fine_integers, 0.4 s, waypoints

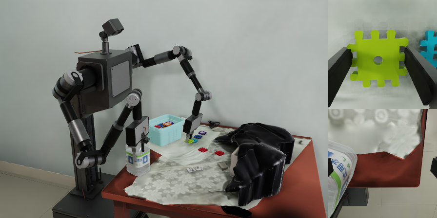R 393 -420 179, 1 1 -100, -1 -100 -1, 82. L 495 83 43, -20 4 -98, 18 98 0, 43. Camera 955 -1611 881, -32 88 -34, 94 34 0
39306,-42048,17874,-31284,216,-134,8175,49498,8306,4263,-2619,-29214,-340,4273

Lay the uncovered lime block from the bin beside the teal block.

39372,-42015,17960,-31278,208,-169,8175,49498,8271,3455,-2670,-29209,-327,3582
